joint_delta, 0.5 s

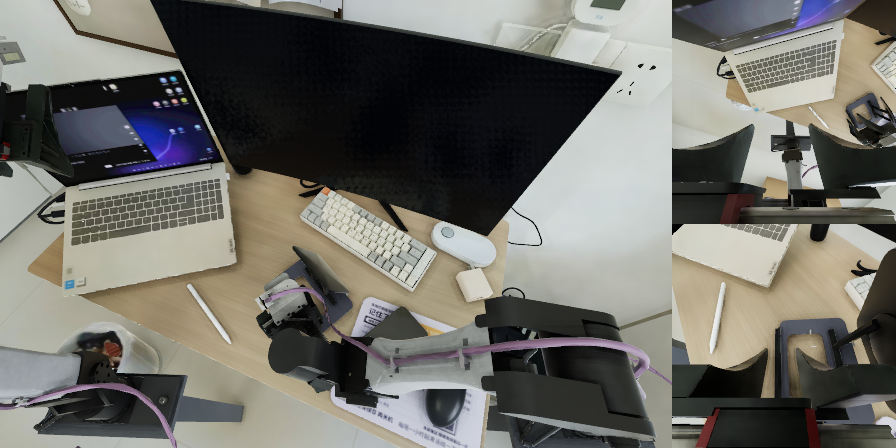R joints 84 129 72 31 43 17, 167 122 27, 75 58 -33, 62 -78 3, 45. L joints 12 86 111 -88 4 9, 275 450 304, 46 2 -89, 3 -100 -1, 87. Camera -23 3 626, 54 3 -84, 3 -100 -1

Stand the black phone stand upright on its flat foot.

R498518492526483493500
